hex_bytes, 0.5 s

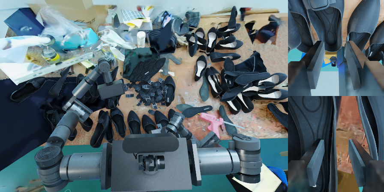R 76 1199 207, -17 98 9, 96 15 23, 26. L -201 1085 377, 15 81 -56, 96 0 27, 22. Camera 1243, -2 93 37, 100 2 0

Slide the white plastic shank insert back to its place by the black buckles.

A0461B50880B7FE806AF0800800800800800800BA9
